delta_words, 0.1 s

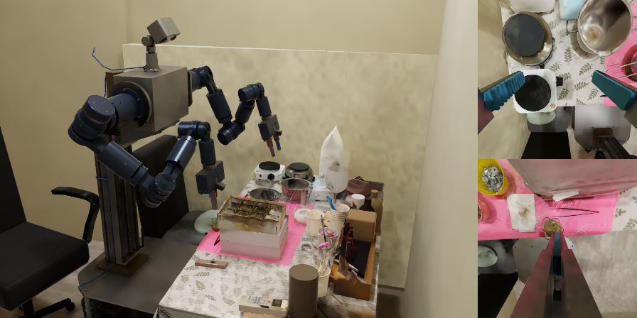R -93 788 1628, 11 99 -4, -35 0 -94, 0. L 178 726 2107, 28 95 -10, -35 0 -94, 91. Camera 900, 0 34 94, 100 0 0

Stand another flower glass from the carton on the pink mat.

R up 55 near 13 tipnear 2 cw 7 tipright 5 L left 1 down 2 near 1 close 1
